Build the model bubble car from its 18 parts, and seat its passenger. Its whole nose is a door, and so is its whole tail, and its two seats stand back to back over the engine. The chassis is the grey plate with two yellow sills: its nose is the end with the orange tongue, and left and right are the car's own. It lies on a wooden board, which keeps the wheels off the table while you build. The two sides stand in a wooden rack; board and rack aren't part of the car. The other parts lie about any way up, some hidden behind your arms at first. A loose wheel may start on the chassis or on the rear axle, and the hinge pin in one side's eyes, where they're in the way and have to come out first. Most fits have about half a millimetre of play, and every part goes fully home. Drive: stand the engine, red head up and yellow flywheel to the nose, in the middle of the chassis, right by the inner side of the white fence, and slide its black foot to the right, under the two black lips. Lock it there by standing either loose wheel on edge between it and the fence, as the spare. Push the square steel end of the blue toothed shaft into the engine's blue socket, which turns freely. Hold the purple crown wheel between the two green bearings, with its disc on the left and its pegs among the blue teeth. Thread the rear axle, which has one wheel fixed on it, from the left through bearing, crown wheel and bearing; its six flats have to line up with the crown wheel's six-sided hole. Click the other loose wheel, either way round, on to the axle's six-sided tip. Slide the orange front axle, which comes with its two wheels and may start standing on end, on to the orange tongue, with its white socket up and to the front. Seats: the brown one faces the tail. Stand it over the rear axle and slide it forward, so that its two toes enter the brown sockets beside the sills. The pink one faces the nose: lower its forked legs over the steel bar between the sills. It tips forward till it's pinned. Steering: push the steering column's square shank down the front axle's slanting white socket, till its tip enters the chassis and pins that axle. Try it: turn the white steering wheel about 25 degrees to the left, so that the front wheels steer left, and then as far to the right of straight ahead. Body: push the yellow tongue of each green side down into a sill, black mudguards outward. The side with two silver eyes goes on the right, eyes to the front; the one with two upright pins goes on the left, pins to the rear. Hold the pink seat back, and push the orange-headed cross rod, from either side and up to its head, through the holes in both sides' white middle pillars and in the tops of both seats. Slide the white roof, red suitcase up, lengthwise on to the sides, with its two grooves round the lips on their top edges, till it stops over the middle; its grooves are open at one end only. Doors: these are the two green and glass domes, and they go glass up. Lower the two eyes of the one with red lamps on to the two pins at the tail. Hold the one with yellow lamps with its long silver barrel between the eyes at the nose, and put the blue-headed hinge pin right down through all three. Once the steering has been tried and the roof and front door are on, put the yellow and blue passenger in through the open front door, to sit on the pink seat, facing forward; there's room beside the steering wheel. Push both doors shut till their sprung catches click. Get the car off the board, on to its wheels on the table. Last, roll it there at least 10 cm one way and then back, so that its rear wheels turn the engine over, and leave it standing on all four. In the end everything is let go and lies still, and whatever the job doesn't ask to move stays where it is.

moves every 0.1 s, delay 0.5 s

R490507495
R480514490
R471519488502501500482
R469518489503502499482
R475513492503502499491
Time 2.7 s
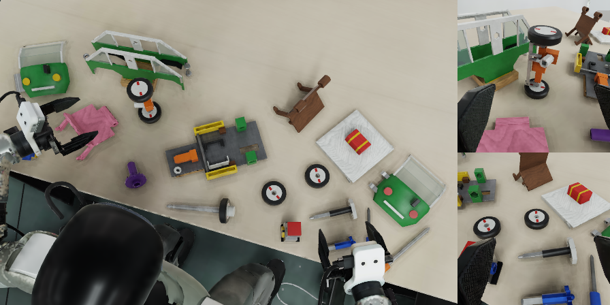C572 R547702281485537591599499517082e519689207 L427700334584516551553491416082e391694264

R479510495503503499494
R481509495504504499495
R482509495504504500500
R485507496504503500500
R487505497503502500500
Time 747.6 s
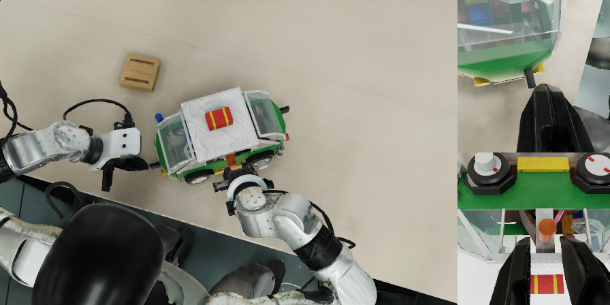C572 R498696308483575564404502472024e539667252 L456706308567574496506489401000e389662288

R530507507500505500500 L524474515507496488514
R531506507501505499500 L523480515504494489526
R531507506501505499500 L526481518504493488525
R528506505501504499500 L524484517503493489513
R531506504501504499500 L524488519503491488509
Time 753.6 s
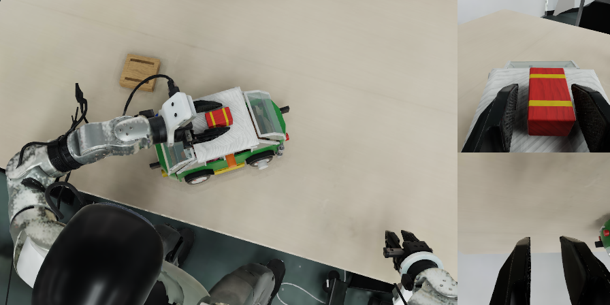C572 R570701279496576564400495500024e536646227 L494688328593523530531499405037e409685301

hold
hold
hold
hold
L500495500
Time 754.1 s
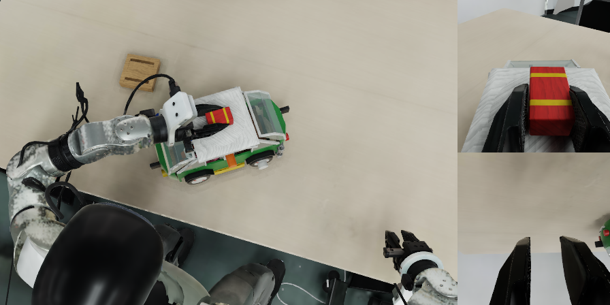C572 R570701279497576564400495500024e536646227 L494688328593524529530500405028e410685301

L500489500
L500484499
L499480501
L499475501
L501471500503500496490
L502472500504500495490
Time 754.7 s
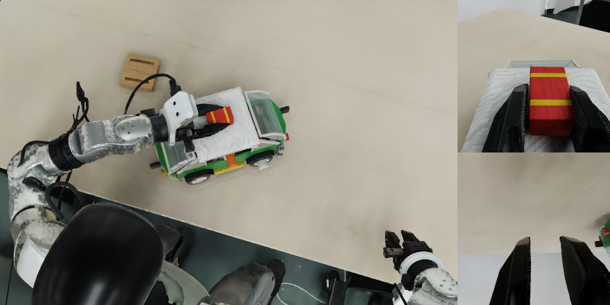C572 R570701279497576564400495500024e536646227 L495688328592525529530499405028e410684301

L503473500504501493490
L503474501504501492490
L504474501505501492490
L504474501505501492490
L504474502505501492490
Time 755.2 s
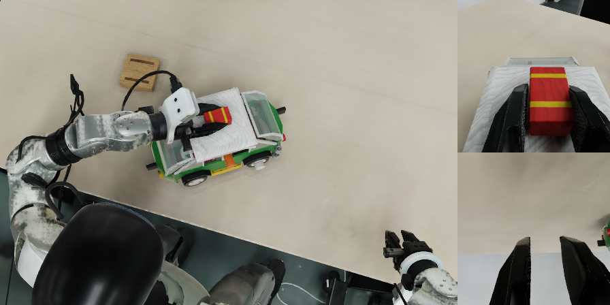C572 R570701279497576564400495500024e536646227 L493687328590532529531498405028e411682303

L504476502504500492490
L504478501504500493490
L503482501503500494490
L503488500502500496490
L501496500
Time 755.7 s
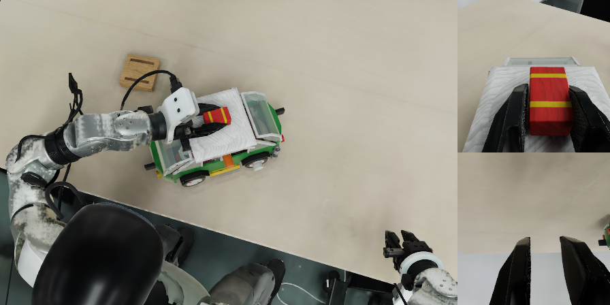C572 R570701279497576564400495500024e536646227 L493687328590533528531498405028e411681303

hold
hold
hold
hold
L510502492
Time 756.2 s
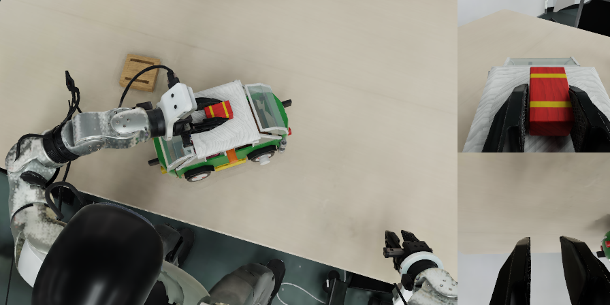C572 R570701279497576564400495500024e536646227 L494681328592526529531499405028e411681304

L520501484
L527501477
L528501474
L526504477
L525505480501498502490
L525505479501498502490
L527504478
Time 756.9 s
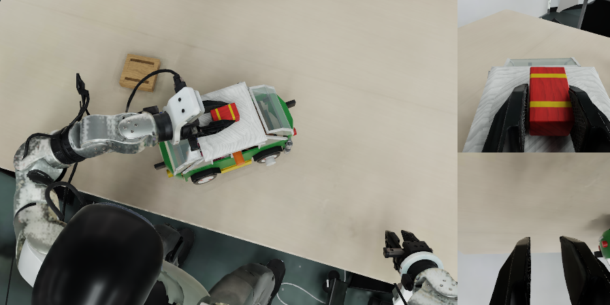C572 R570701279497576564400495500024e536646227 L498681326592526531532499405028e415682305

L527505478
L526506479
L525506481501498503490
L524504482502498502490
L516503489
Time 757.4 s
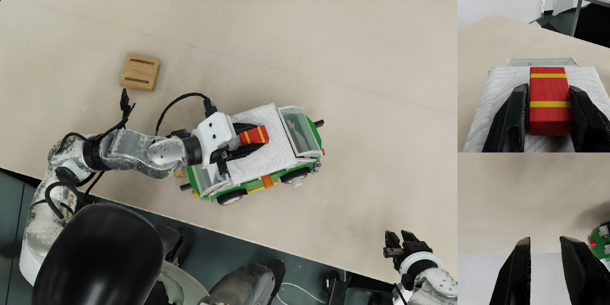C572 R570701279497576564400495500024e536646227 L511680315592524530531499405028e428684306

L508509495503499501490
L504515499503499502490
L502520500503499502490
L502519497
L502514495
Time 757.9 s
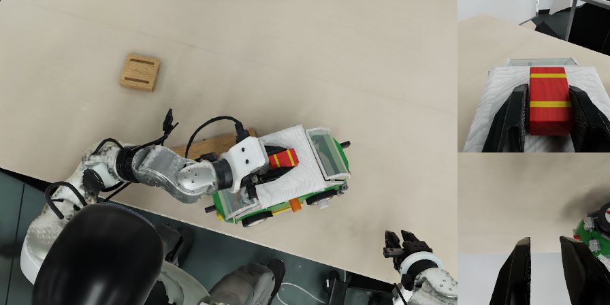C572 R570701279497576564400495500024e536646227 L523680305592525530531497405028e441685304

L501511496
L501510498
L501509497
L501509496
L501508496
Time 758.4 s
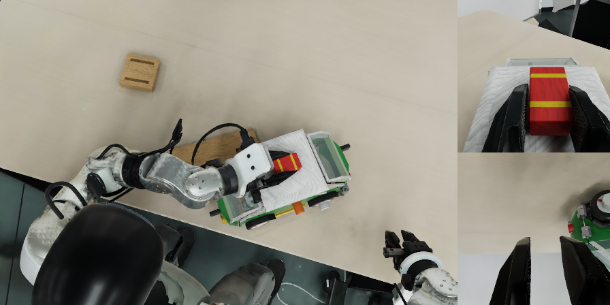C572 R570701279497576564400495500024e536646227 L524686305591527532533499406028e442687303

L501510496
L501512495
L500511495
L500509495
L500509494501502502490
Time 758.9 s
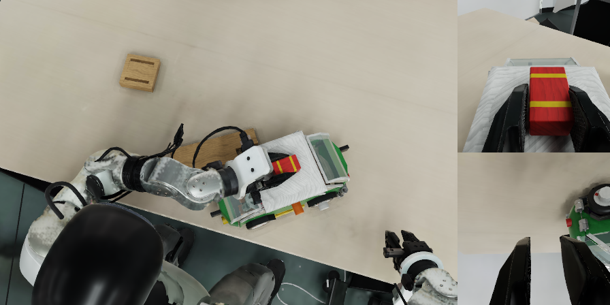C572 R570701279497576564400495500024e536646227 L524688306591525532534499406028e441689302

L500509494501502503490
L500509494501502503490
L500509494501502503490
L500509494501502503490
L500508495500502503490
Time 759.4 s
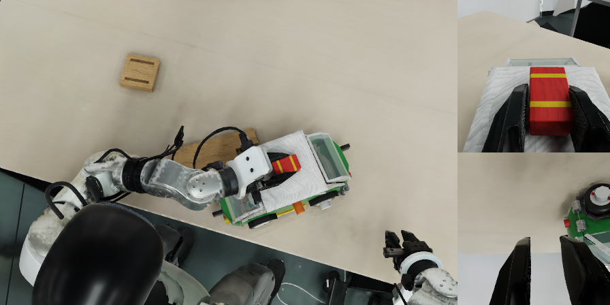C572 R570701279497576564400495500024e536646227 L524689306591524533534499406028e440690302

L499507496
L499507497e501505496
L499506497e501505496
L500506498
L500506498
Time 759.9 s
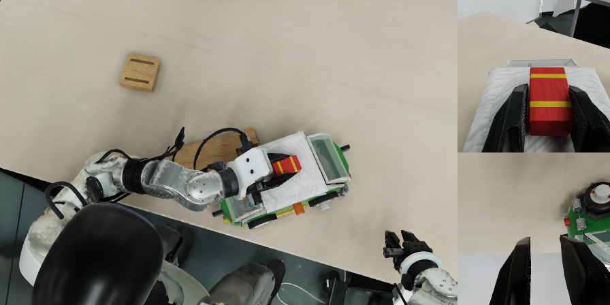C572 R570701279497576564400495500024e536646227 L524689305592523533534500406028e440690301

L499505499
L499505499
L499505499
L499504500
L499504500
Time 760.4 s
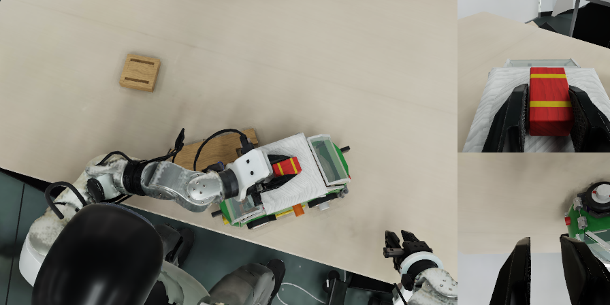C572 R570701279497576564400495500024e536646227 L524689305592523532533500406028e440691301

L500504500
L500504500
L499504500
L499503500
L500503500
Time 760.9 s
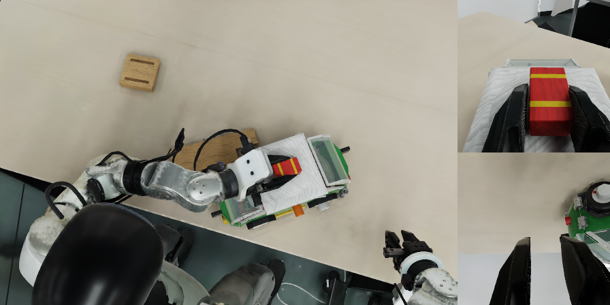C572 R570701279497576564400495500024e536646227 L524689305592524532533500405028e441691300

L500503500
L500503500
L500503500
L500503500
L500503500
L499502500
L499502500
L500502500
L500502500500500500514
L500502500500500501508
L499501501500499500505
L499498504
L499498504
L499498503
L500498503
L500498502
L500498502
L500499501
hold
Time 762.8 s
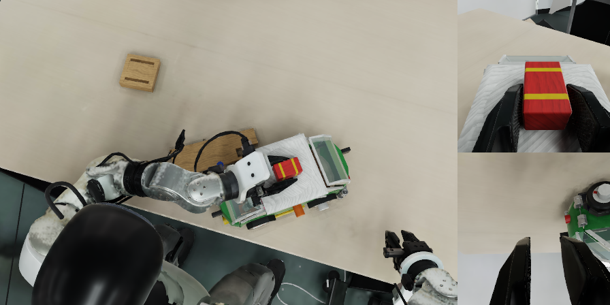C572 R570701279497576564400495500024e536646227 L524691304592525530531499405036e441691300

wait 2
L500499501501500500465
L500499501501500500465
L500499500500500500473
L500499499500500500473
L500499500500500500473
hold
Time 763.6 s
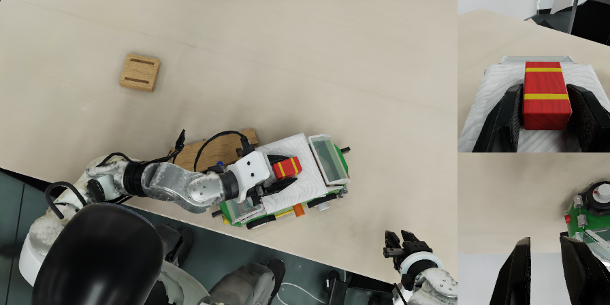C572 R570701279497576564400495500024e536646227 L524691304592525531532499405032e441691300

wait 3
L500501500
hold
L508501503
L516502505
L522502508
L523502508
L523502508
L523502508
L523502507
L523502507
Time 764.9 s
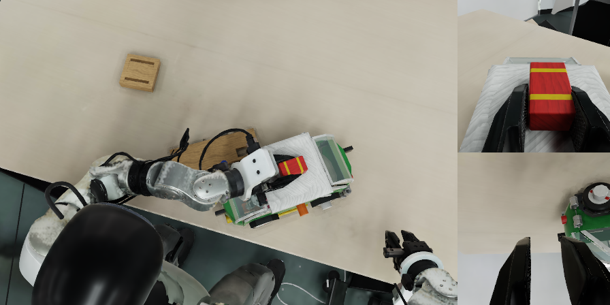C572 R570701279497576564400495500024e536646227 L527691306592525532533499406028e443690300

L523502507
L523502507
L522502506
L519502505
L515502504
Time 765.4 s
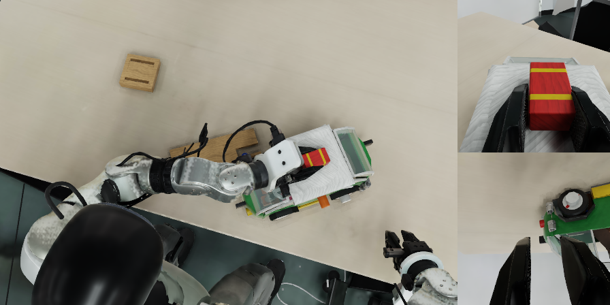C572 R570701279497576564400495500024e536646227 L538691309591525532533499406028e451686299

L509502502
L508502501
L508501500
L509501501
L508501501
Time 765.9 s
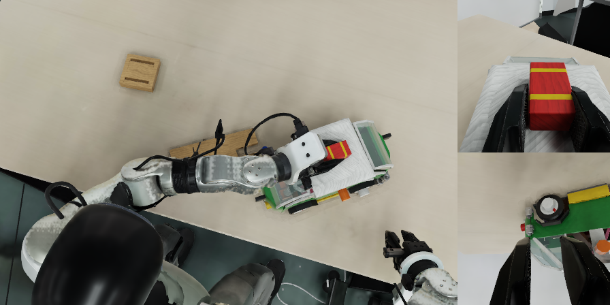C572 R570701279497576564400495500024e536646227 L547691313591525532534499406028e459681296

L509502501
L507501500
L505501499
L502501498
L501501498
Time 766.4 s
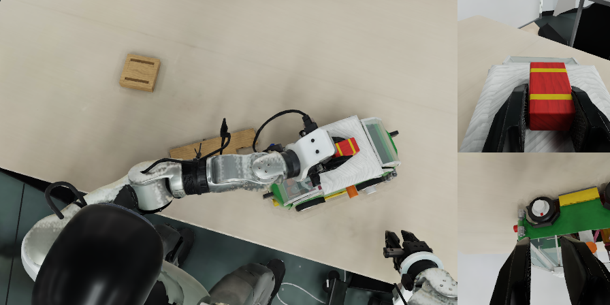C572 R570701279497576564400495500024e536646227 L550691314591525532534499406028e463679294

L501501498
L501501498
L501501498
L501501498
L501501498
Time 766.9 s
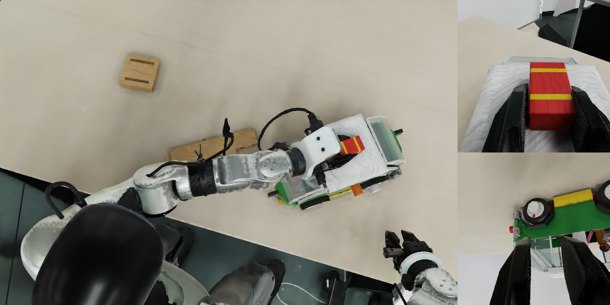C572 R570701279497576564400495500024e536646227 L552691315591525533534499406028e465677292

L500501498
L500501498
L500501498
hold
hold
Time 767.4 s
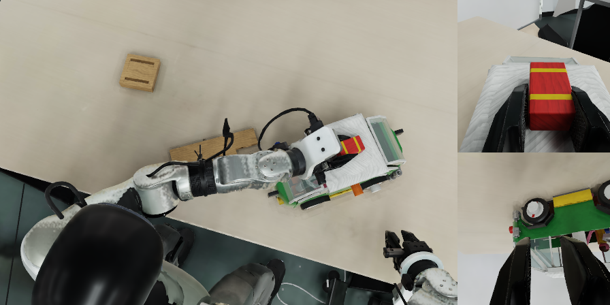C572 R570701279497576564400495500024e536646227 L552691315591524532534499406028e465677292

L492501496
L484501493
L479500490
L478500490
L478501491
L477501492
L477501492
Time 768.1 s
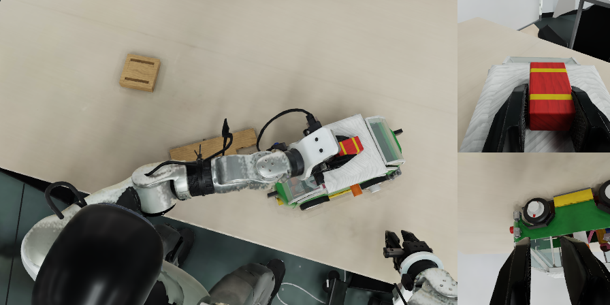C572 R570701279497576564400495500024e536646227 L551691314592523532533499406028e463678293

L477501493
L477501493
L477501493
L478501494
L481501496
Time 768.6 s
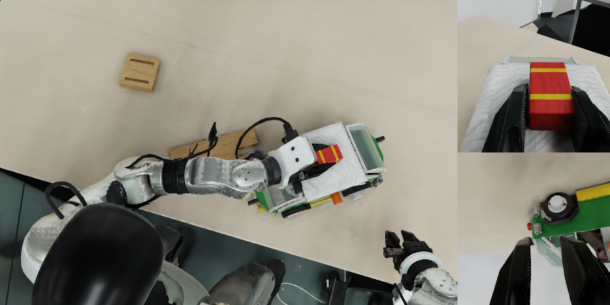C572 R570701279497576564400495500024e536646227 L541691310592523532533499406028e454685298

L484501498
L490501500
L491501501
L491501502
L490501501
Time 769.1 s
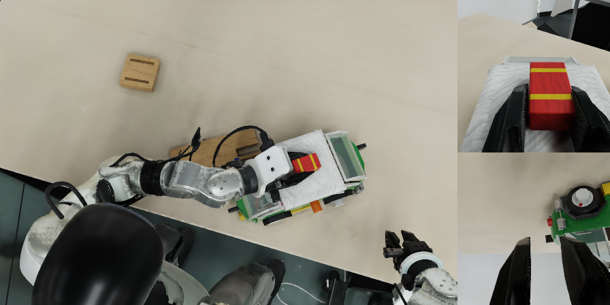C572 R570701279497576564400495500024e536646227 L532691306592523531532500405028e446689299

L491501502
L490501502
L491501502
L494501503
L497501505
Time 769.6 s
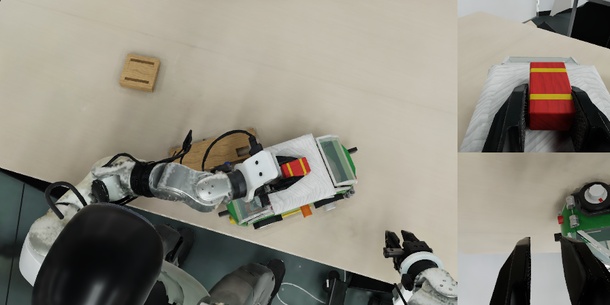C572 R570701279497576564400495500024e536646227 L527691304592524531532500405028e443691300

L498501505
L498501505
L498501505
L499501504
L499501504
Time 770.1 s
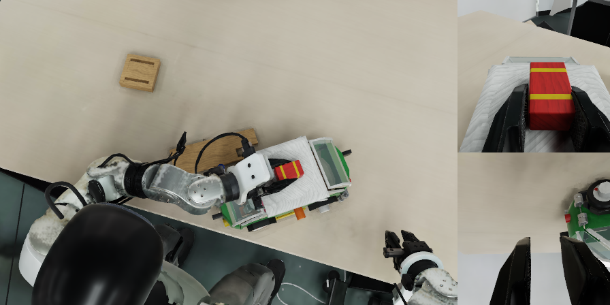C572 R570701279497576564400495500024e536646227 L525691303592524531532500405028e441692300

L499501503
L499500503
L500500502
hold
hold
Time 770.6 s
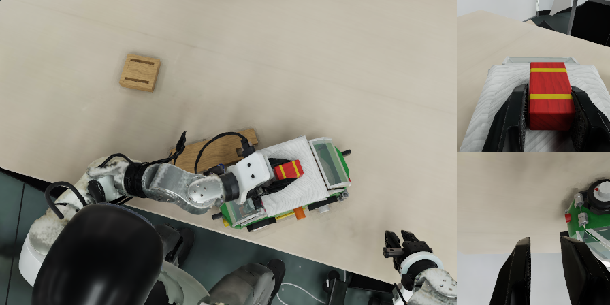C572 R570701279497576564400495500024e536646227 L525691303592524531532499405028e441692300

hold
hold
hold
hold
L499500499
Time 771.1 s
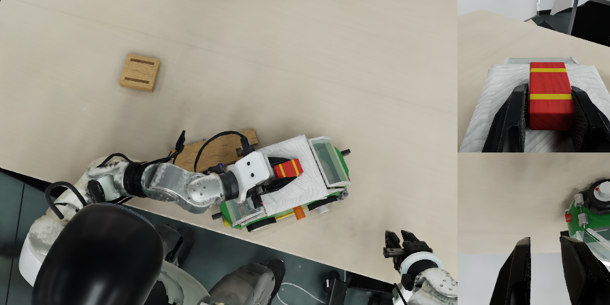C572 R570701279497576564400495500024e536646227 L524691304592524531532499405028e441692300

L499498498
L499498498500501500514
L500499499500501500514
L500498498500501499511
L500498500
L500498500
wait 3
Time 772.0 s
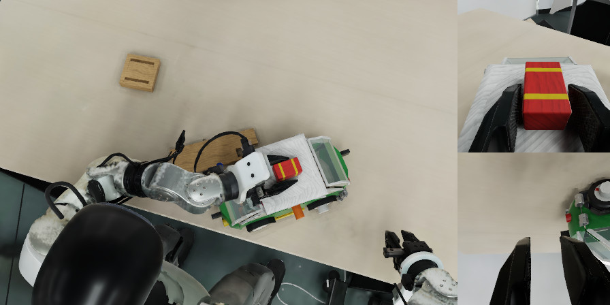C572 R570701279497576564400495500024e536646227 L524691304592525531532499405039e440692300

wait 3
L491495497
L483491494
L477487489
L477485487
L475485488500503499500
L474485487500504499500
L473492487501508498500
L472499487502512498500
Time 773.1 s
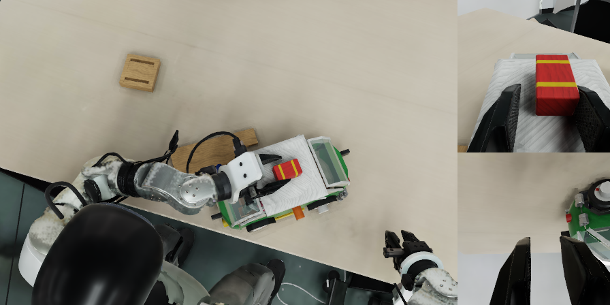C572 R570701279497576564400495500024e536646227 L520690303591525532533500406040e438692300

L473505492503512497500
L475504496503511496500
L475503501503510496500
L474501504503509496500
L472499506503508496500
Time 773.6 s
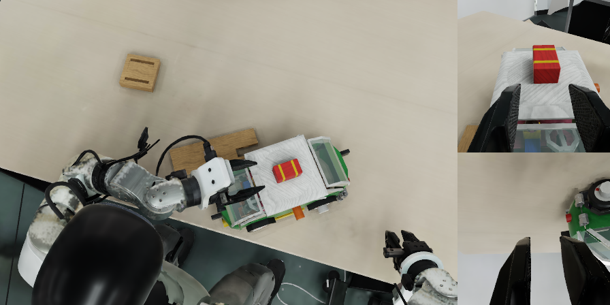C572 R570701279497576564400495500024e536646227 L508686299593525528528501404040e428692301

L470498509503508496500
L468494513503507495500
L467492517503506495500
L478491514503504496500
L481488516503503497500
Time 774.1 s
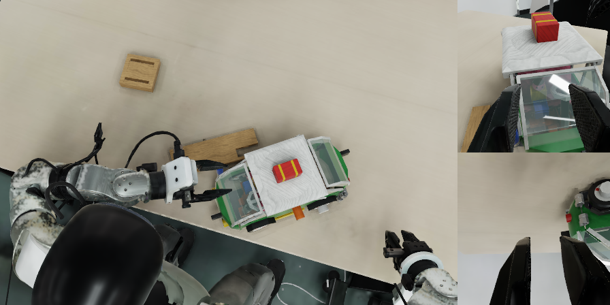C572 R570701279497576564400495500024e536646227 L495691300596523515515503401040e407690296

L482489516501502498500
L479492518
L483491516
L489493511
L492493510
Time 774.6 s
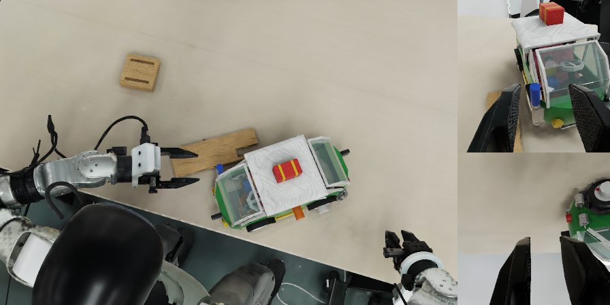C572 R570701279497576564400495500024e536646227 L481691305598520507506506400040e393682287

L493494509
L492495510
L493496509
L493496509
L493496509
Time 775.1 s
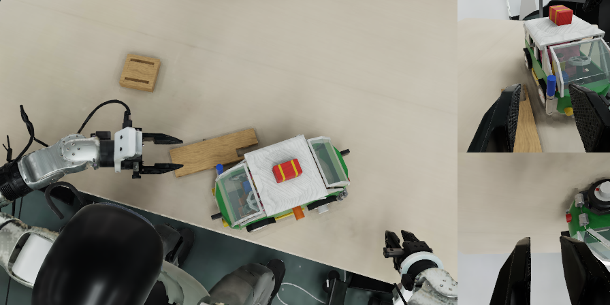C572 R570701279497576564400495500024e536646227 L475689310598520506505506400040e389677285

L493496509
L494497507
L496497505
L498498504
L498498503
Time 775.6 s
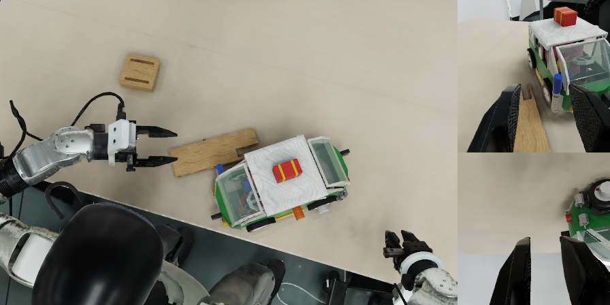C572 R570701279497576564400495500024e536646227 L472688313598519506504506400040e389676285

L499498503
L499498502
L499498502
hold
hold
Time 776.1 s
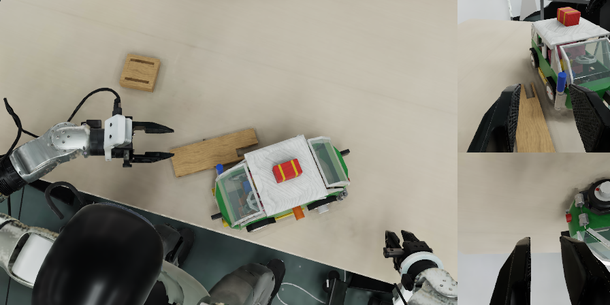C572 R570701279497576564400495500024e536646227 L471687315598519506505506400040e389675285

hold
hold
hold
hold
hold
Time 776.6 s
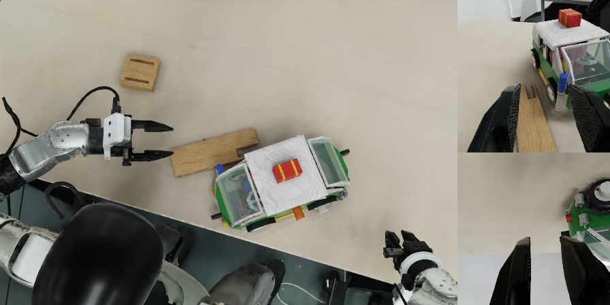C572 R570701279497576564400495500024e536646227 L470687315598519506505506400040e389675285

hold
hold
hold
hold
hold
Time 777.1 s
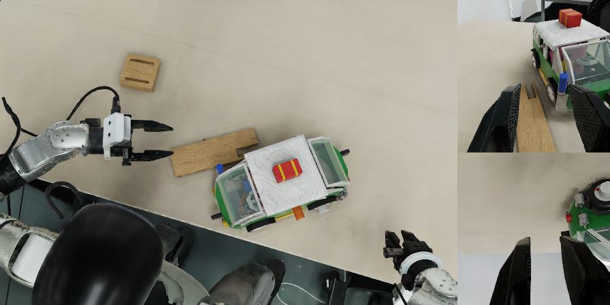C572 R570701279497576564400495500024e536646227 L470687316598519506505506400040e389675285

hold
hold
